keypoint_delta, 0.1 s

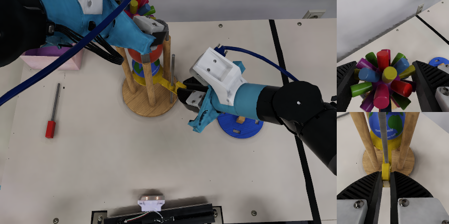R 41 473 220, -60 67 44, 59 0 81, 10. L -48 313 277, 44 66 61, 82 -1 -58, 68. Camera 622, 1 94 33, 100 -1 0

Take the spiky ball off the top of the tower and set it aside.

R500500500506501508494501492 L500493499465500525530499478
